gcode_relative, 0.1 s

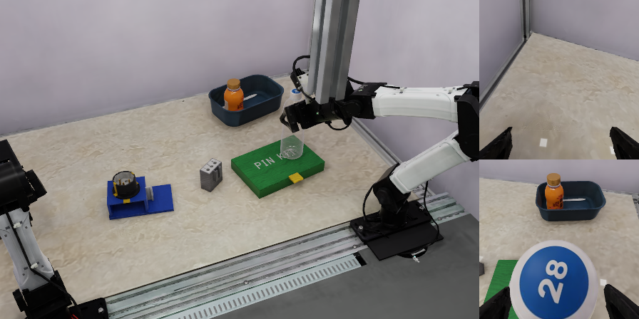R 293 -276 174, 80 17 -58, 20 -98 0, 92. L 384 451 82, 92 -1 -40, 9 -97 24, 94. Camera -643 245 909, 72 -27 -64, -36 -93 -1

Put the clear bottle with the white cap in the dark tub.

T1 G91 G1 X0.7 Y0.7 Z-0.8 A0.0 B0.0 C0.0 S91.8
